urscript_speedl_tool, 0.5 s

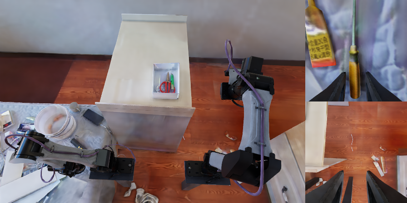R 325 608 425, 3 88 48, 100 -1 -5, 31. L -444 1062 203, -17 97 17, 70 0 72, 26. Camera 1071, 0 85 53, 100 0 0

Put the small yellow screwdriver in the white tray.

speedl(in_tool([0.000, 0.000, 0.000, 0.00, 0.00, 0.00]), a=5) # right
rq_move(163) # right
speedl(in_tool([0.000, -0.001, 0.001, 0.00, 0.00, 0.00]), a=5) # left
rq_move(191) # left
